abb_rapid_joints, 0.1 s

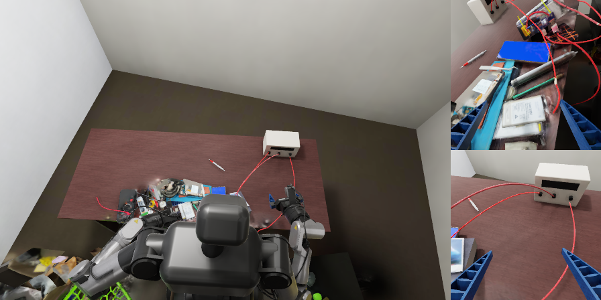R joints 19 -22 -32 -142 122 -71 70, 336 -312 193, 77 23 -60, 28 -96 -1, 101. L joints 30 58 -11 -122 -69 -31 17, 237 173 88, 47 -73 -49, -88 -36 -30, 101. Camera -124 -33 1399, 50 1 -87, 6 -100 2
T_ROB_R: MoveAbsJ [18.5,-22.3,-32.4,-141.7,122.3,-71.2,70.0], vmax, fine, tool0;
T_ROB_R: g_MoveTo 101.0;
T_ROB_L: MoveAbsJ [29.5,57.7,-10.8,-122.1,-68.7,-30.6,16.7], vmax, fine, tool0;
T_ROB_L: g_MoveTo 101.0;

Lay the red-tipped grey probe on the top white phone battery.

T_ROB_R: MoveAbsJ [17.5,-22.7,-31.6,-141.5,122.7,-71.5,70.5], vmax, fine, tool0;
T_ROB_L: MoveAbsJ [29.5,57.7,-10.9,-122.1,-68.6,-30.5,16.8], vmax, fine, tool0;
